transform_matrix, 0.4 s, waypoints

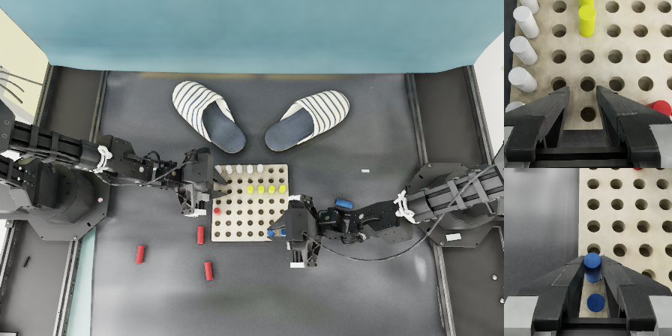R -81 -36 48, -1 76 -65, 100 2 1, 12. L 27 89 29, 2 -70 -71, -100 -3 0, 22. Camera -156 2 783, 30 2 -95, 2 -100 -1
right matrix: -0.023 1.000 -0.012 -0.081 0.651 0.025 0.759 -0.036 0.759 0.010 -0.651 0.048; gripper: 0.012
left matrix: 0.023 -1.000 0.018 0.027 -0.711 -0.029 -0.703 0.089 0.703 0.003 -0.711 0.029; gripper: 0.022

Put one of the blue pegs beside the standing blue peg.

right matrix: -0.023 1.000 -0.011 -0.081 0.676 0.023 0.737 -0.040 0.737 0.009 -0.676 0.036; gripper: 0.000
left matrix: 0.020 -1.000 0.016 0.026 -0.734 -0.026 -0.679 0.098 0.679 0.002 -0.734 0.020
